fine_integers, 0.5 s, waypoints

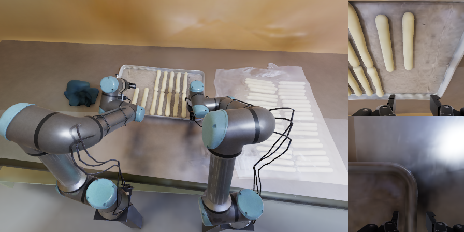R 534 -80 31, 1 0 -100, -100 4 -1, 44. L 630 325 209, 69 -3 -72, 4 100 0, 53. Camera -181 15 1080, 57 2 -82, 6 -100 2
53429,-7959,3096,-21809,22591,-119,4416,62966,32500,20921,422,23810,-219,5310

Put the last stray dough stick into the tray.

52298,-7906,11692,-21820,22601,-102,4895,62952,32504,20906,422,23817,-224,5369
